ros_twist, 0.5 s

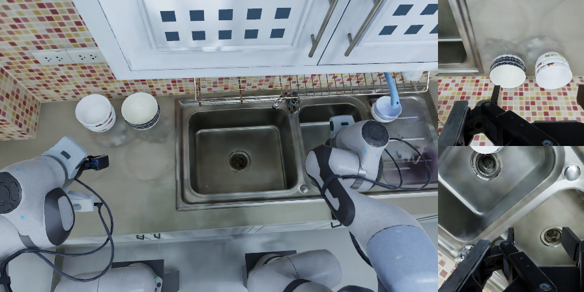R 388 -443 205, 20 2 -98, -72 68 -14, 59. L 353 300 395, 47 -4 -88, 2 100 -3, 88. Camera 58 -53 1210, 35 -2 -93, -6 -100 0

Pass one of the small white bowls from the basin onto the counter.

right_twist: {linear: {x: 0.025, y: -0.088, z: -0.114}, angular: {x: -0.18, y: 0.18, z: 0.46}}
right_gripper: {position: 0.049}
left_twist: {linear: {x: 0.000, y: 0.000, z: 0.000}, angular: {x: 0.00, y: 0.00, z: 0.00}}
left_gripper: {position: 0.088}
